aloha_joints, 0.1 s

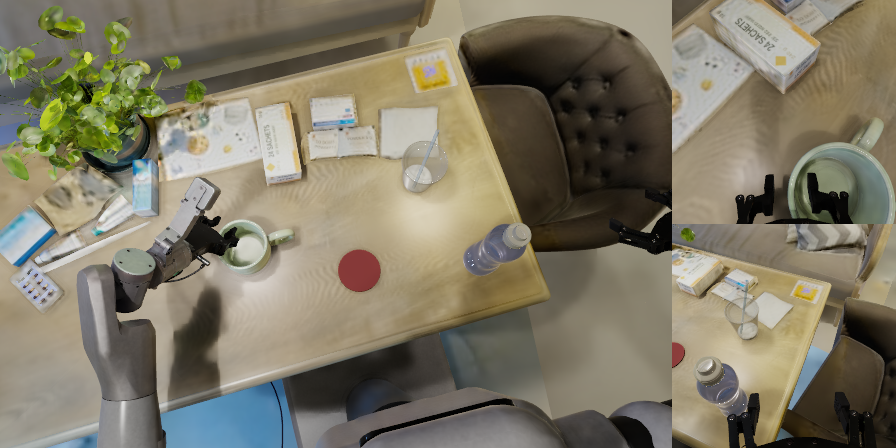R joints -52 30 76 -127 33 45 67, 260 -429 309, 75 32 -58, 39 -92 1, 70. L joints -13 37 10 -99 6 50 -62, 464 217 89, 40 -47 -78, -76 -65 0, 32. Camera 187 62 1028, 23 -6 -97, -26 -96 0
[-0.224, 0.647, 0.181, -1.721, 0.099, 0.872, -1.077, 0.46, -0.915, 0.530, 1.330, -2.221, 0.569, 0.782, 1.166, 1.00]

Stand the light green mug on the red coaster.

[-0.212, 0.641, 0.189, -1.697, 0.096, 0.844, -1.059, 0.46, -0.915, 0.530, 1.330, -2.221, 0.569, 0.782, 1.166, 1.00]
